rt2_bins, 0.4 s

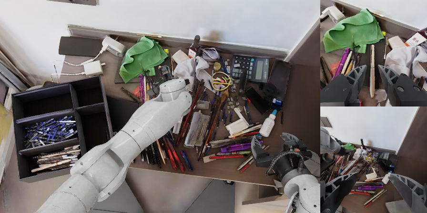R 353 -304 236, 78 23 -59, 27 -96 -2, 79. L 574 24 36, 53 18 -83, 39 -92 6, 28. Camera 104 -18 1148, 32 4 -95, 13 -99 0

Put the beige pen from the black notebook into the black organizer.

0 128 128 128 128 128 128 0 128 128 121 128 128 128 168
